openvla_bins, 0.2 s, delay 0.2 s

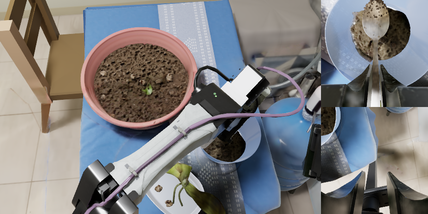R 319 119 621, 11 -4 99, 98 17 -10, 31. L 154 57 750, 32 12 94, 69 65 -32, 10. Camera 824, -2 -44 -90

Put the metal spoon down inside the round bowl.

128 128 128 128 128 128 90 128 133 138 126 127 129 7
